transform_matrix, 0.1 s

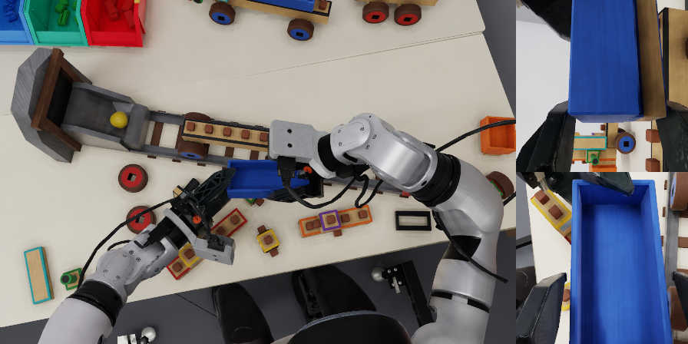R 282 14 176, 1 71 -71, 97 -18 -17, 64. L 290 78 157, 57 -81 -13, -20 2 -98, 42. Camera 138 62 822, 23 -4 -97, -17 -98 0
right matrix: 0.251 0.968 0.010 0.282 0.683 -0.184 0.707 0.014 0.686 -0.171 -0.707 0.176; gripper: 0.064
left matrix: -0.799 -0.202 0.567 0.290 -0.582 0.017 -0.813 0.078 0.155 -0.979 -0.131 0.157; gripper: 0.042

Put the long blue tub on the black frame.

right matrix: 0.248 0.969 0.007 0.281 0.679 -0.179 0.712 0.021 0.691 -0.172 -0.702 0.171
left matrix: -0.799 -0.202 0.566 0.290 -0.580 0.017 -0.814 0.078 0.155 -0.979 -0.131 0.157; gripper: 0.000
